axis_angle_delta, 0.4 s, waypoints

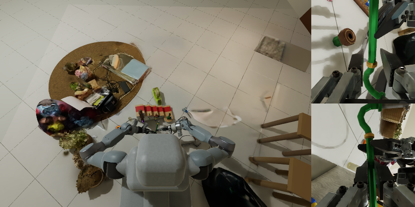R 290 -8 208, -8 90 -44, -30 40 87, 10. L 267 5 194, -6 -91 -42, -49 -34 80, 24. Camera 27 25 1453, 41 -1 -91, 0 -100 2

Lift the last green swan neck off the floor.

right position: 0.0 0.0 0.0; gripper: 0.0
left position: 0.0 -0.1 0.0; rotation: 0.02 -0.99 0.11 0.4; gripper: 0.0
